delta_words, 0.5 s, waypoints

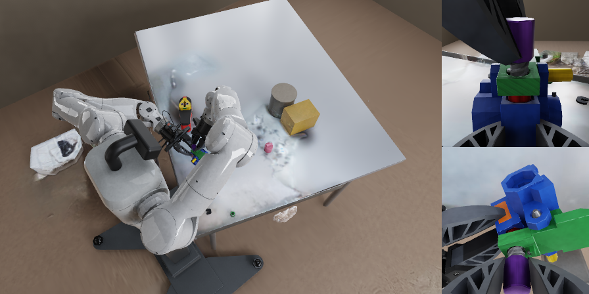R -109 1012 596, -42 88 -23, 51 2 -86, 19. L -122 1080 605, 76 25 -60, -63 4 -78, 25. Camera 1199, 0 86 51, 100 0 0

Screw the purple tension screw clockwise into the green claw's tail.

R left 1 down 5 tipleft 1 open 17 L right 0 close 25
